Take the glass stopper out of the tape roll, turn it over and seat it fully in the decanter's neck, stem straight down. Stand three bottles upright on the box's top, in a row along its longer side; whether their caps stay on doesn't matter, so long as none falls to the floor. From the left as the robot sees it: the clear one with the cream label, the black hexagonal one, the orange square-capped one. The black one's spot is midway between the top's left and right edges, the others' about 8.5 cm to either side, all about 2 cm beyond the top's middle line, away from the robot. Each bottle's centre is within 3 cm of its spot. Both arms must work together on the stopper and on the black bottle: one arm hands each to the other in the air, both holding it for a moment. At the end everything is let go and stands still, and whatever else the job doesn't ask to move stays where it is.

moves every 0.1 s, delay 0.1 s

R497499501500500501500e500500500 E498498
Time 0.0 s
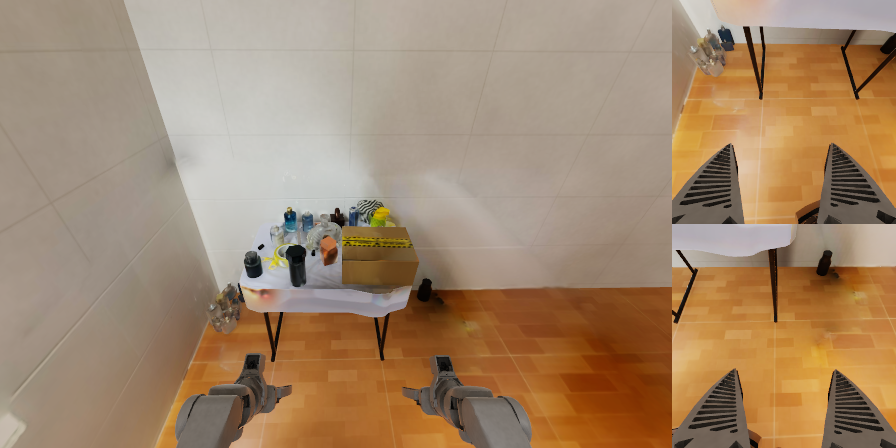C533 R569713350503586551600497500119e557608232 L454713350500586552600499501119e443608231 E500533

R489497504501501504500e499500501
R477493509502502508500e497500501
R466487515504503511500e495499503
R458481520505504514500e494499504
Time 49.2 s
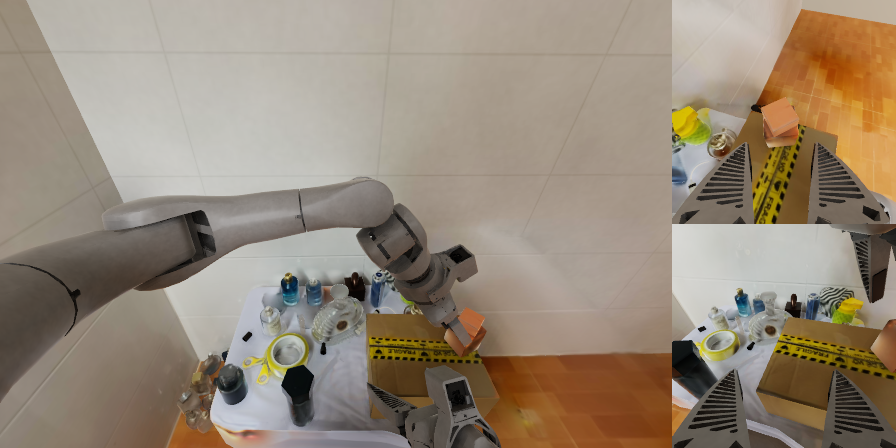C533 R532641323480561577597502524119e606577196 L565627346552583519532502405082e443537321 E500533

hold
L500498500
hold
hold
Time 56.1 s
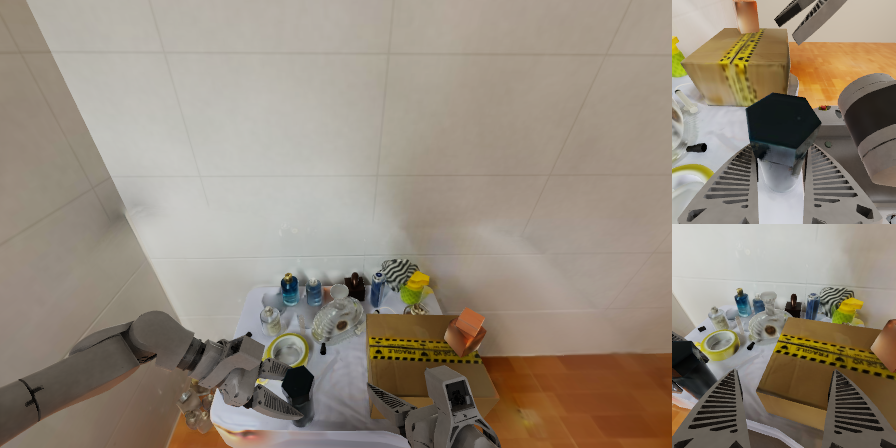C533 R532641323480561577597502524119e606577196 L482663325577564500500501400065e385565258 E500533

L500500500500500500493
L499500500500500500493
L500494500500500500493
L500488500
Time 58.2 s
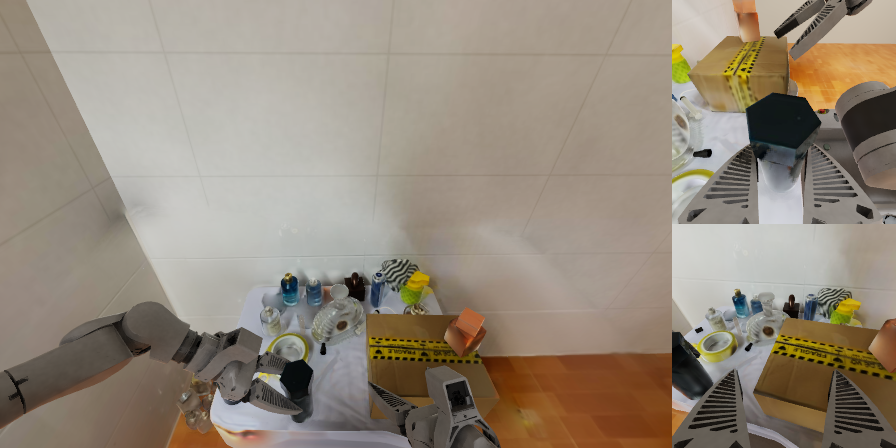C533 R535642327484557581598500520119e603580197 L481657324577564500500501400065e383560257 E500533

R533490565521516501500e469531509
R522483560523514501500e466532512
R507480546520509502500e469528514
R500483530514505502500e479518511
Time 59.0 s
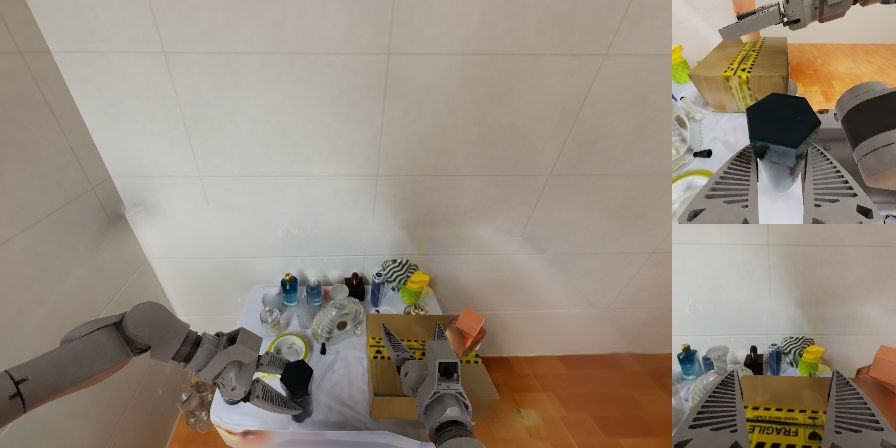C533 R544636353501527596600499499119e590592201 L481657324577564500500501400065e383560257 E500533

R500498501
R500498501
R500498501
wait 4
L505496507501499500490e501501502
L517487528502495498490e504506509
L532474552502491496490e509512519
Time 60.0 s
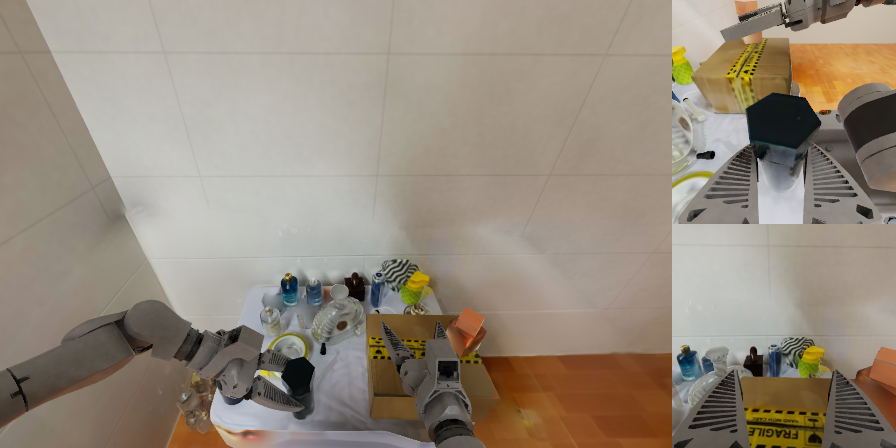C533 R544636353501526596600499499119e590592201 L484655329577563503503502400065e385562260 E500533

L545458571503488495490e514515529
L555444579504488494490e518513538
L560436573505491495490e522509545
L558433563505493497490e524503547
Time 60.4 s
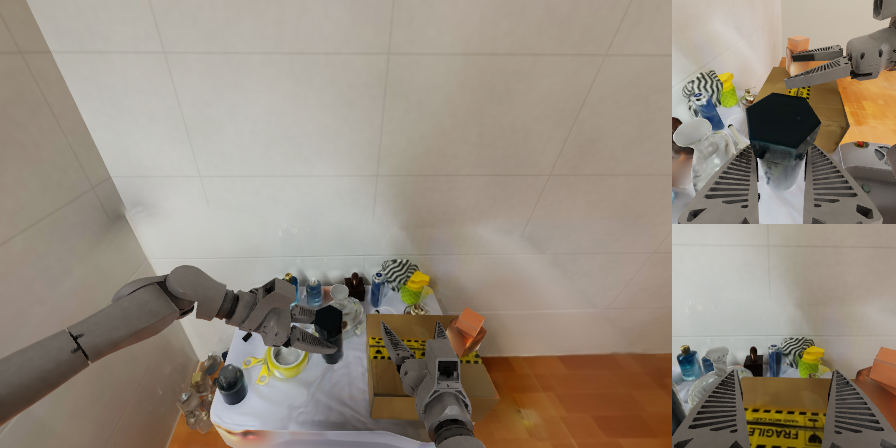C533 R544636353501526596600499499119e590592201 L507634360580557520521505402065e392566274 E500533

L553436549504495498490e523497544
L542448533503497499490e519493536
L526466519e513494523
L510485507e505497510
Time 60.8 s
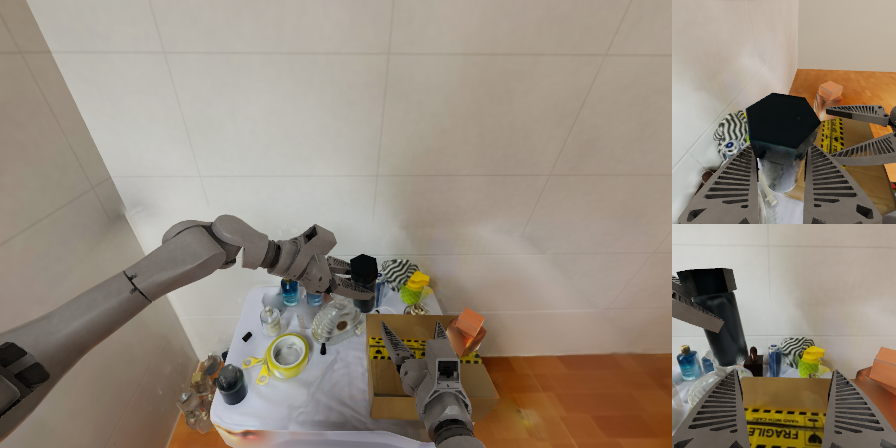C533 R544636353501526596600499499119e590592201 L521617372580555525525508403065e398565285 E500533

L502497501
hold
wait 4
L509502496e504502503
L531508484496498501490e513507509
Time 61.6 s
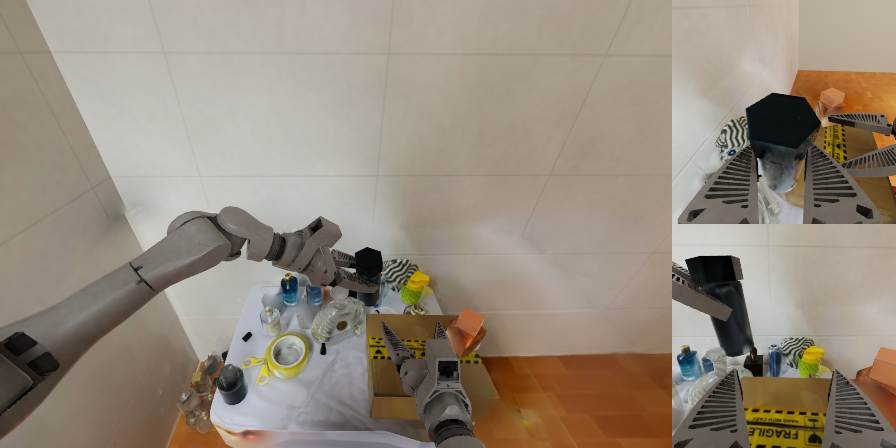C533 R544636353501526596600499499119e590592201 L522617372579555525525508404065e401566288 E500533

L553514466493498503490e524513516
L560515452493500505490e531514520
L551513450496501506490e530512518
L532507464498502505490e521507512
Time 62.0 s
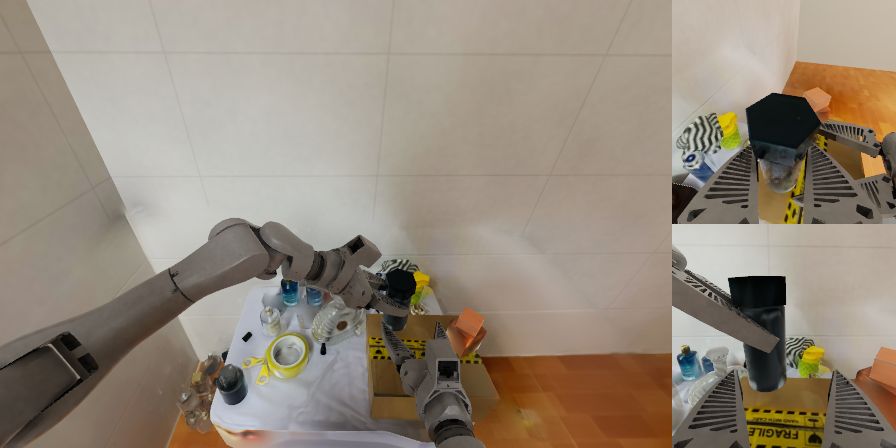C533 R544636353501526596600499499119e590592201 L544625353574564521526501404065e408570293 E500533

L514501484e511503506
L504498498
hold
hold
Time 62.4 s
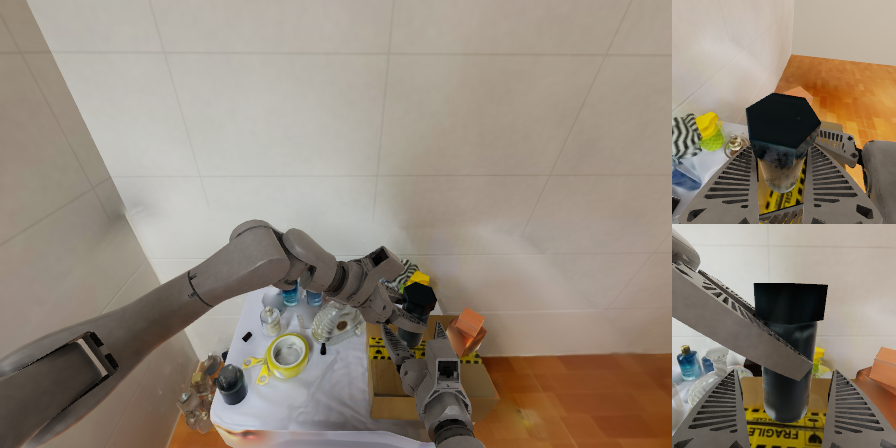C533 R544636353501526596600499499119e590592201 L546625351574565520525501403065e412571295 E500533

hold
R501500500
R502500499
R502500499
R503500499
R504500498
R503501498500500500493
R502501499500500500493
R502501499500500500486
R501501499500500500486
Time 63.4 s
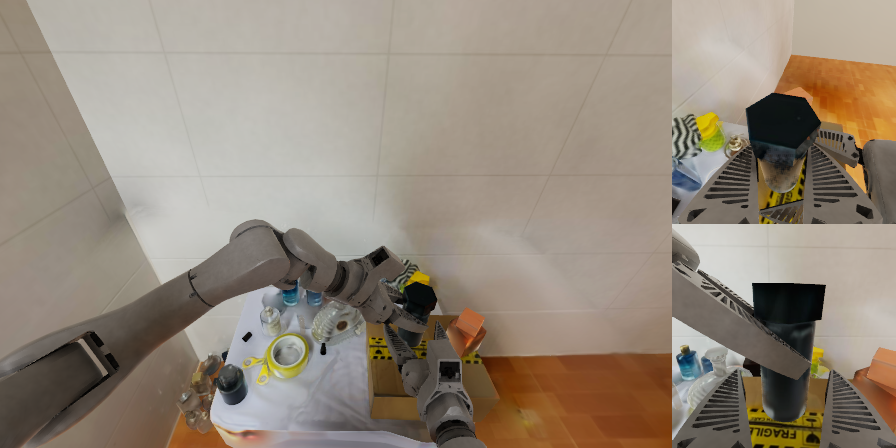C533 R544635352501526597600499499106e591591201 L546625351574565520525501403065e412571295 E500533

R502501499500500500486
R501501499500500500486
R501501499500500500486
R500500500500500500486
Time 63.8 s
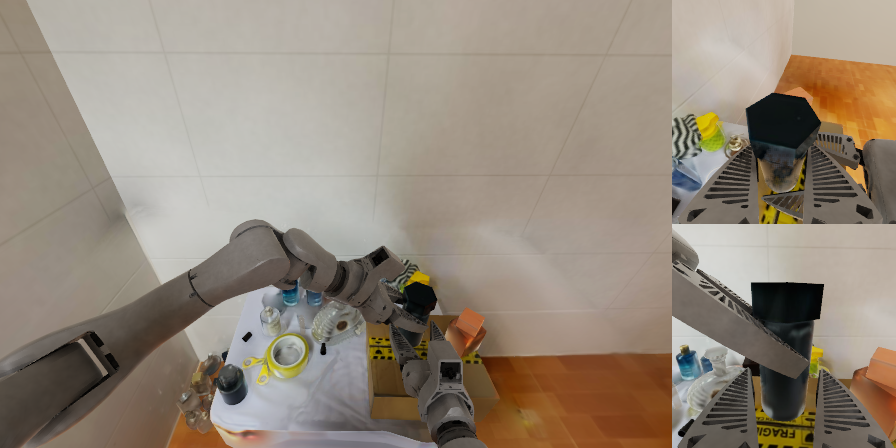C533 R545636352501526597600499499081e591591201 L546625351574565520525501403065e412571295 E500533

R500500500500500500486
R500500500500500500486
R500500500500500500486
R501500500500500500486
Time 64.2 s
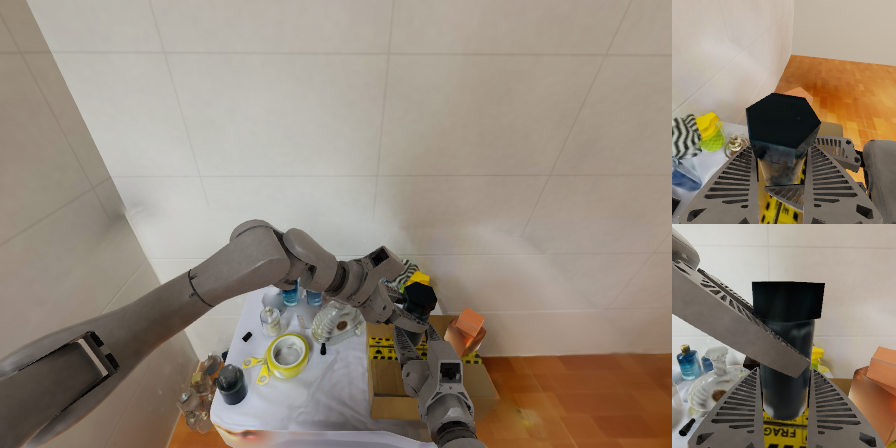C533 R545636352501526597600499500064e591591201 L546625351574565520525501403065e412571295 E500533

R501500500500500500493
R501500500500500500493
R501500500500500500493
hold
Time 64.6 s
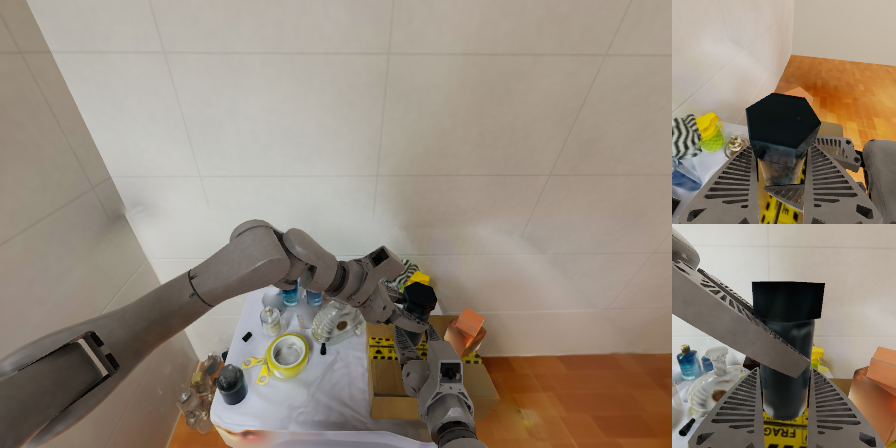C533 R545636352501526597600499500064e591591201 L546625351574565520525501403065e412571295 E500533

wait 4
L500500500500500500522
L500500500500500500522
L500500499500500500516
R499498500
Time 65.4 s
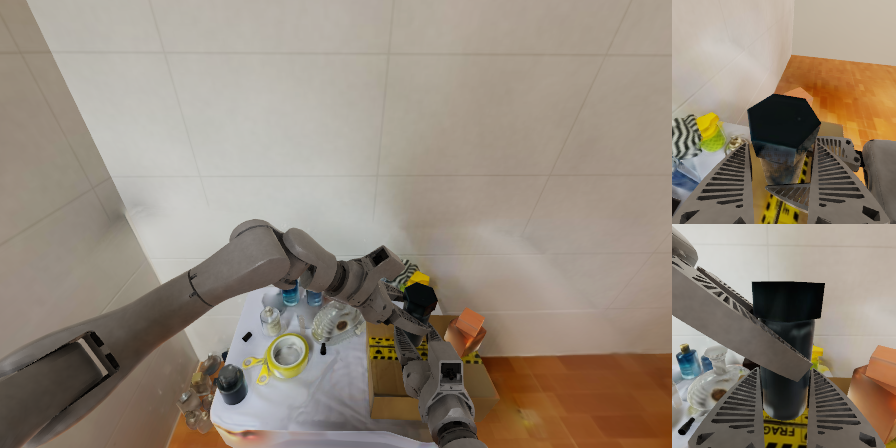C533 R545636352501526596600499500064e591591201 L546625351574565520525501403084e412571295 E500533

R499498500
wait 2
L496497498
L491493497
L488492495
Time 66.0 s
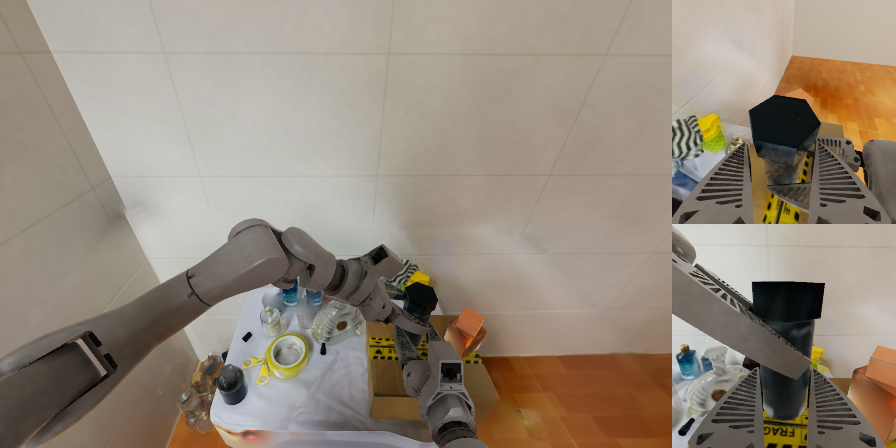C533 R545636352501526596600499500064e591591201 L545623351574564521526502403084e411571294 E500533

L488492494
L488492494
L488492494e488488498
L488493494e487486498
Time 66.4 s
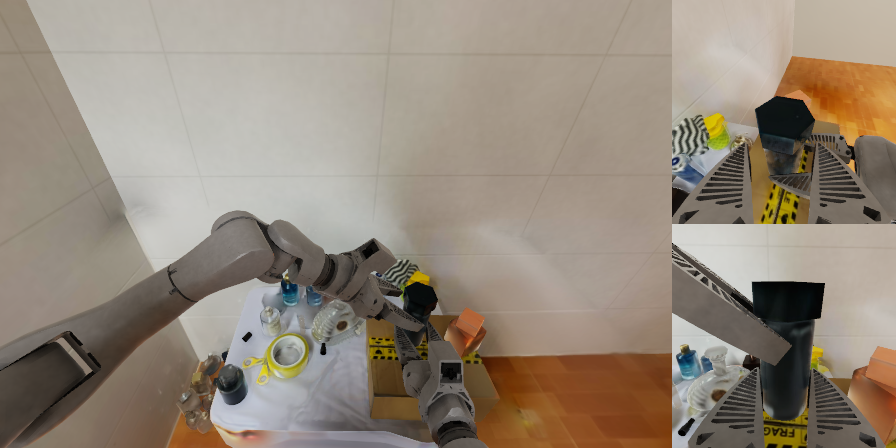C533 R545636352501526597600499500064e591591201 L540619349574565520525500403084e406568293 E500533

L492495500
L492493500
L491490498
L489491496
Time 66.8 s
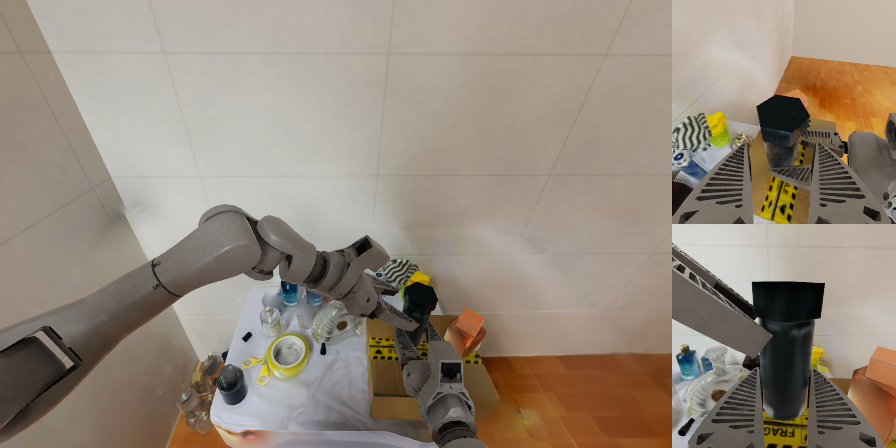C533 R545636352501526597600499500064e591591201 L537616349574564521526501403084e403565292 E500533

L488492495
L488493494e488485497
L489493495e488483497
L492494501
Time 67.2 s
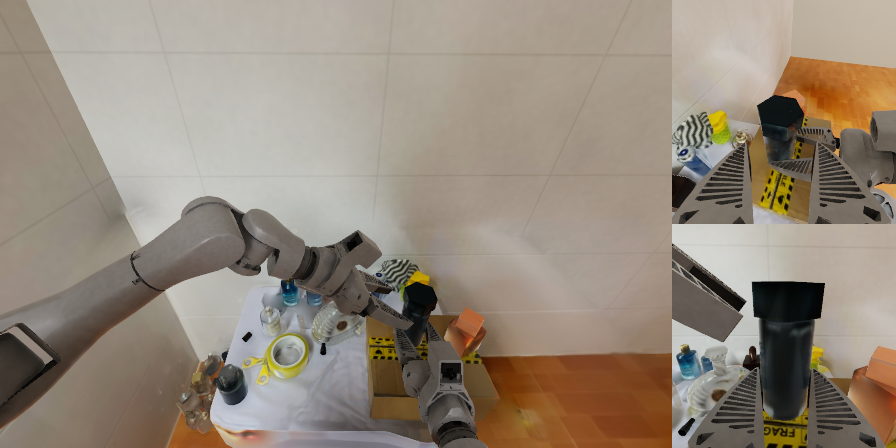C533 R545636352501526597600499500064e591591201 L533613347574565520525500403084e400562291 E500533

L497497501
hold
hold
hold
R508501501e504498500
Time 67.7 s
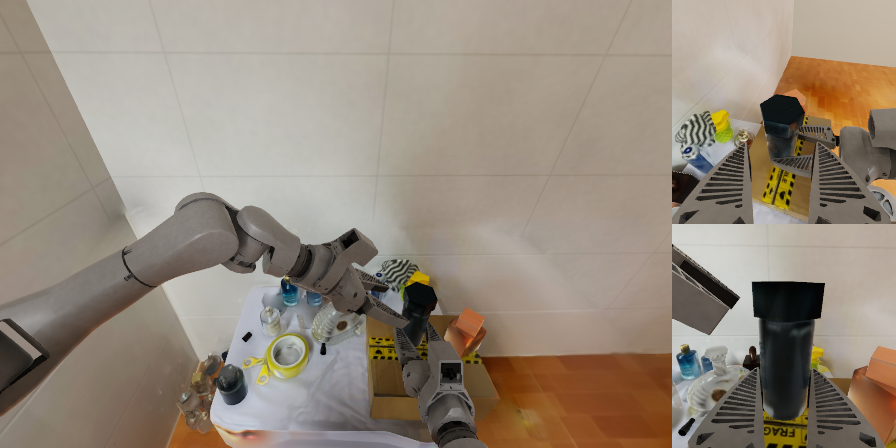C533 R545636352501526597600499500064e592591201 L532613347574565520525501403084e398560290 E500533

R523503503501500499490e511494500
R528504503e514492500
R516504500e509495499
R505502499
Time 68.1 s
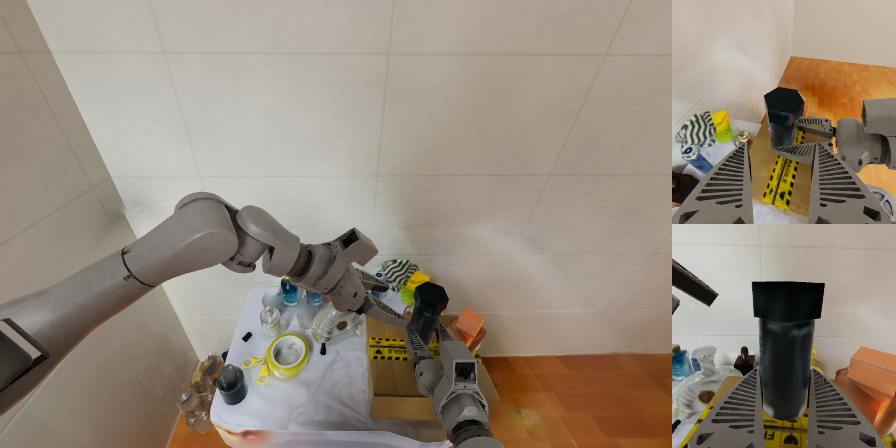C533 R552637353501525597600498500064e594589201 L532612347574565520525501403084e398560290 E500533

hold
R502500500
hold
hold
hold
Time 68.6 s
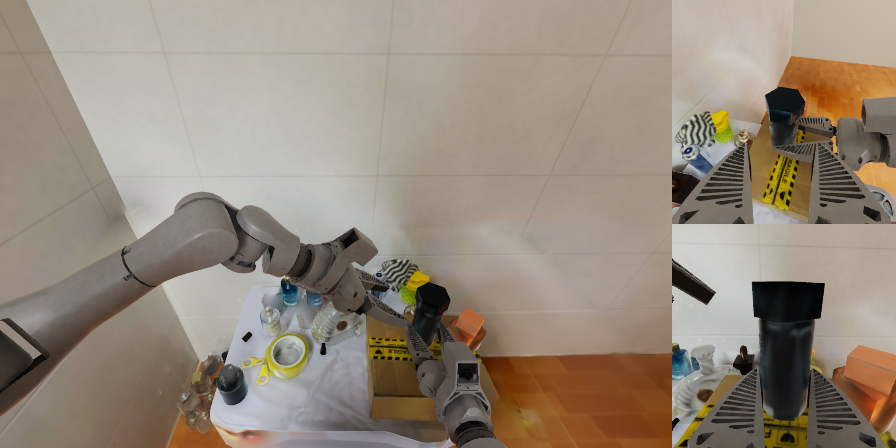C533 R552637353501525597600498500063e594589201 L532612347574565520525501403084e398560290 E500533

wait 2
R501506501
R501512501
R500513501
R499508502
R499503502
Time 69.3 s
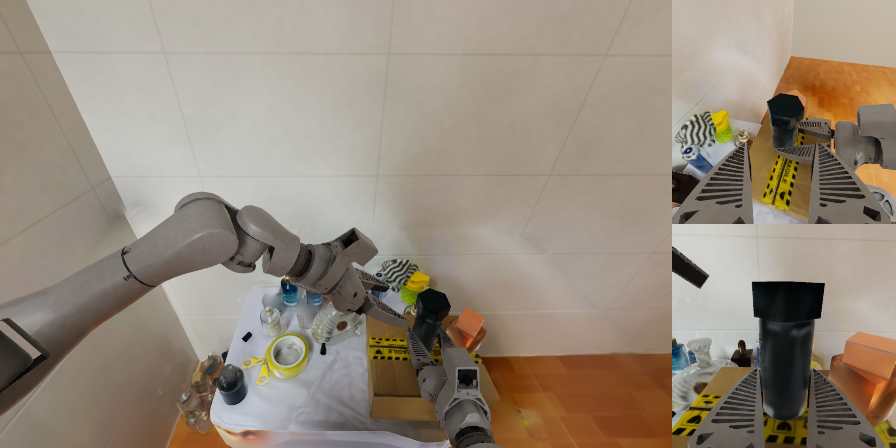C533 R554643353501526597600498499063e594590201 L532612347574565520525501403084e398560290 E500533

R498501502
R497501501
R497501501
R497500501501499499518
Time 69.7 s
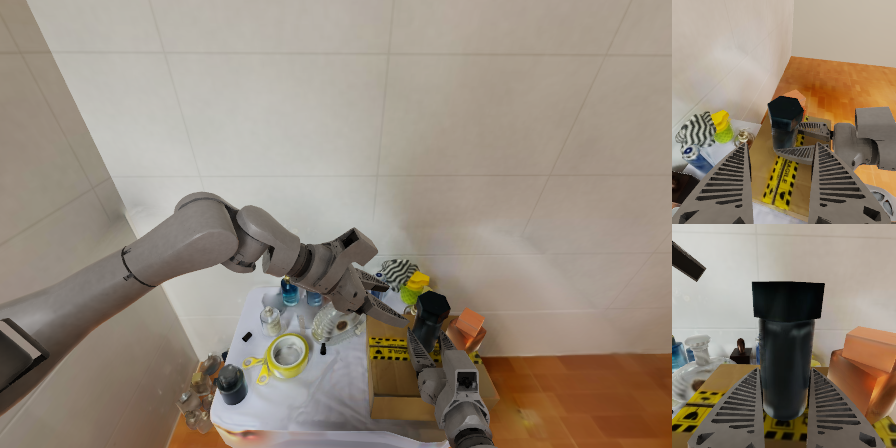C533 R554643353501526597600498499063e593590201 L532612347574565520525501403084e398560290 E500533

R497500501501499499518
R497500501500500500513
R497500500
R497500500
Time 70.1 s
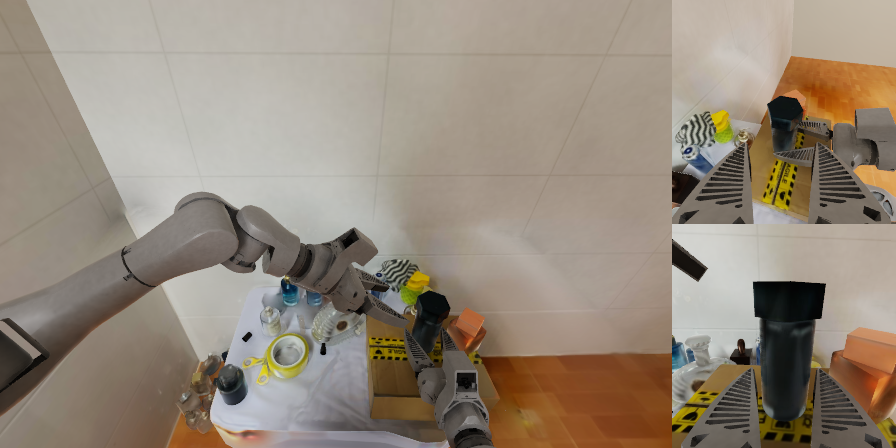C533 R554643353501525597600497500079e593590201 L532612347574565520525501403084e398560290 E500533

R498501500
hold
R499499494
R499497488
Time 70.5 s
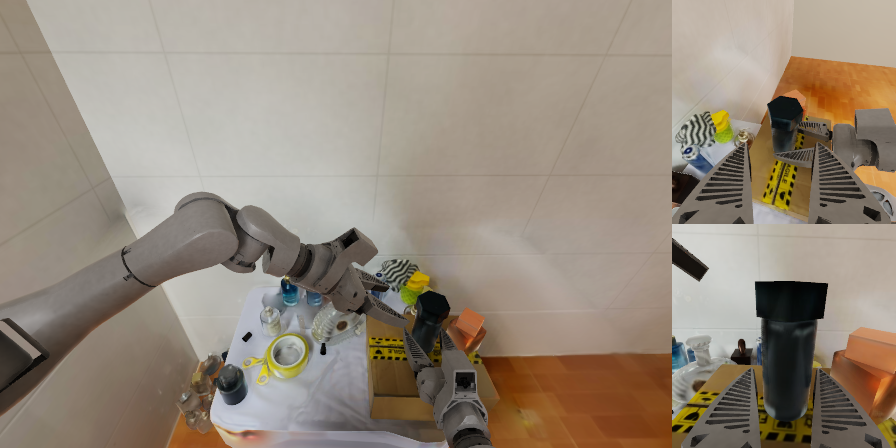C533 R553643353501525597600497499079e593590201 L532612347574565520525501403084e398560290 E500533

R499498484
R500498483
R500498486
R501497486
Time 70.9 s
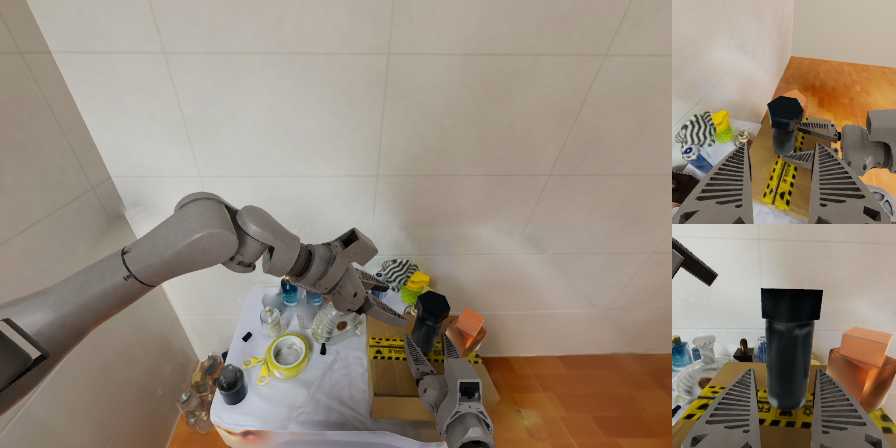C533 R553642348501525597600497500079e594587198 L532612347574565520525501403084e398560290 E500533

R501496485
R501497484
R502497485
R502497487
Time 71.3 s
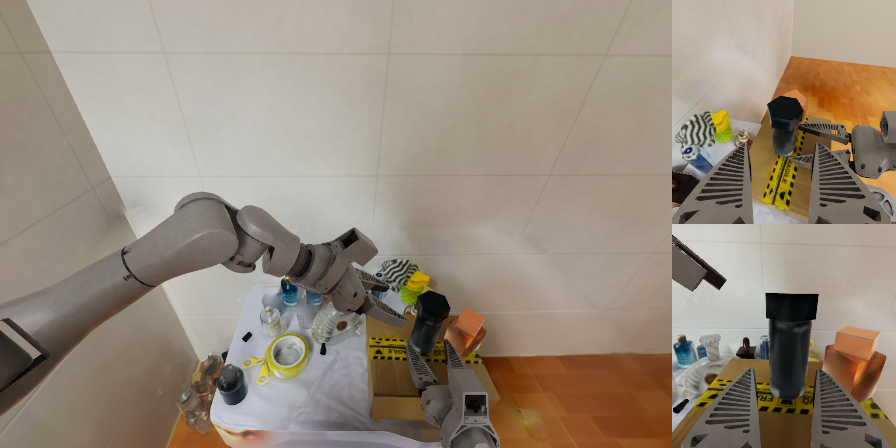C533 R552641342501525597600497500079e595584194 L532612347574565520525501403084e398560290 E500533

R502494488
R502492488
R501491487
R501490486
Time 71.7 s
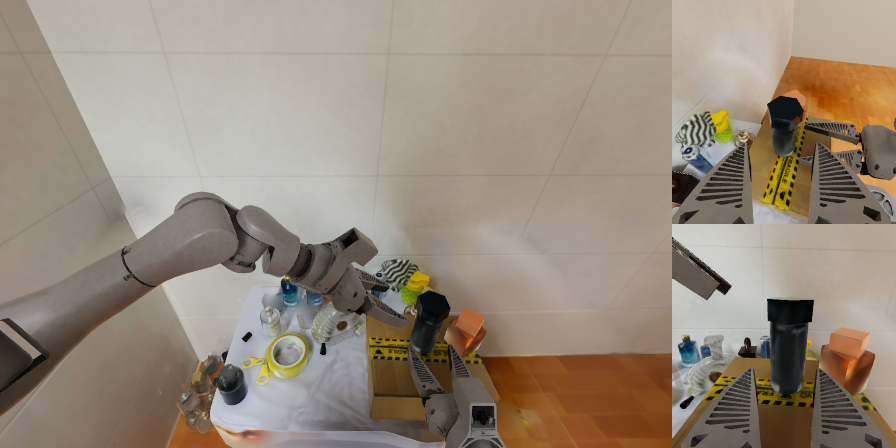C533 R553638338501525597600497500079e597581191 L532612347574565520525501403084e398560290 E500533

R502490487
R502491487
R501491487e499488487
R501492489e497490487
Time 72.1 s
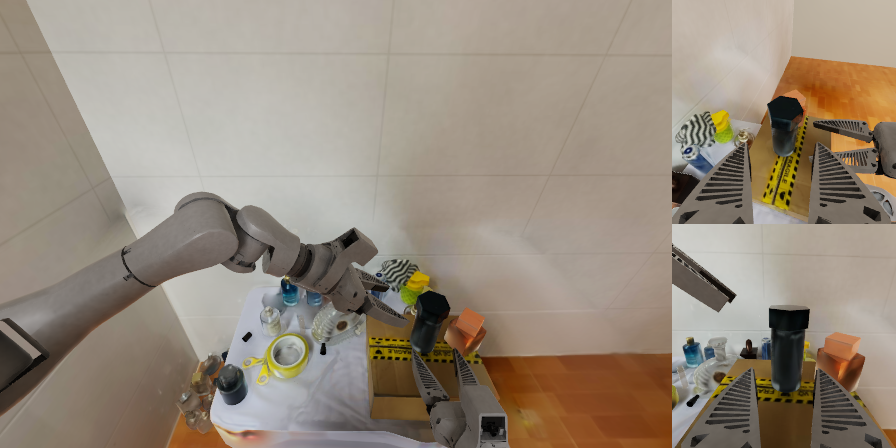C533 R553634333501525597600497500079e598577188 L532612347574565520525501403084e398560290 E500533

R500498492
R500500496
hold
hold
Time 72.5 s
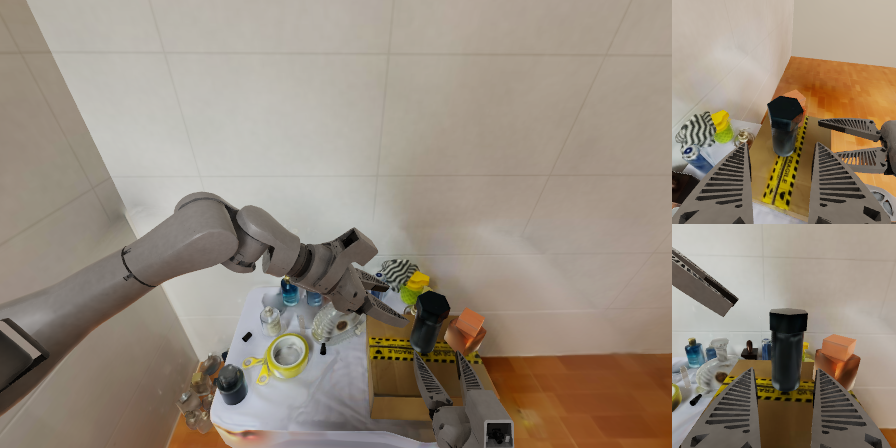C533 R553634331501525597600497499079e598575186 L532612347574565520525501403084e398560289 E500533

hold
L498503503500498500500e499502497
L490511511499493498500e494505488
L478523521497487495500e487509476
L462538530496481495500e482510465
L444552533495476496500e480508458
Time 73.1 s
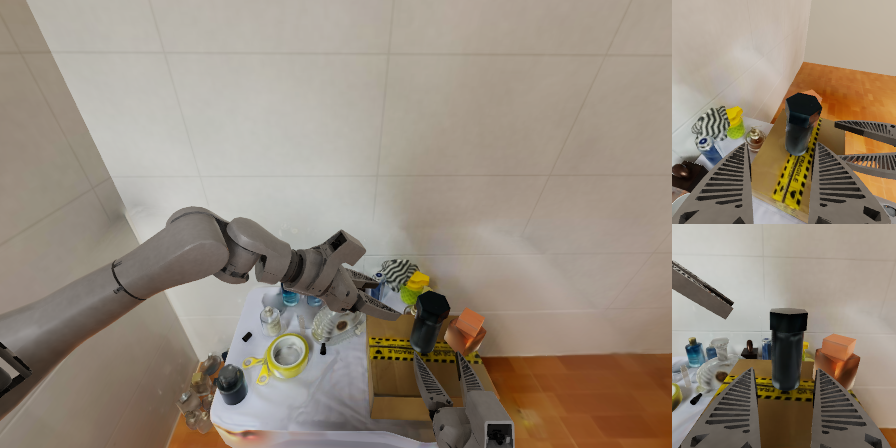C533 R553634331501525597600497500079e598575186 L524618357573561532542498409084e394562282 E500533

L425562531495472497500e478504453
L407569526495469500500e478497451
L394572517495469503500e481491454
L388568507495470505500e483486460
